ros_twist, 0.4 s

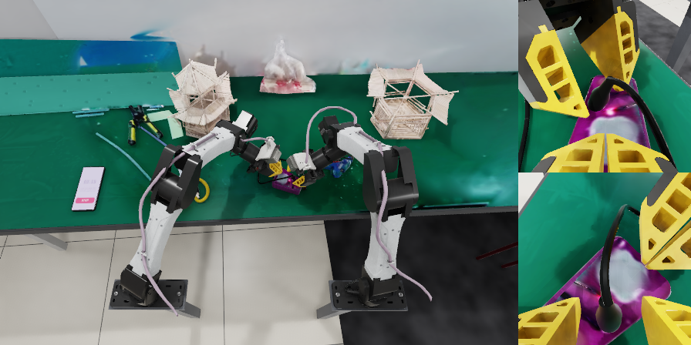R 354 -113 53, -18 71 -68, 91 38 16, 39. L 369 -63 59, -34 -83 -45, -92 38 -1, 0. Camera -112 -1 929, 48 0 -88, 0 -100 0

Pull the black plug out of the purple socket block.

right_twist: {linear: {x: -0.003, y: 0.001, z: 0.001}, angular: {x: 0.00, y: 0.01, z: 0.00}}
right_gripper: {position: 0.039}
left_twist: {linear: {x: -0.002, y: 0.000, z: 0.000}, angular: {x: 0.00, y: -0.01, z: 0.00}}
left_gripper: {position: 0.000}
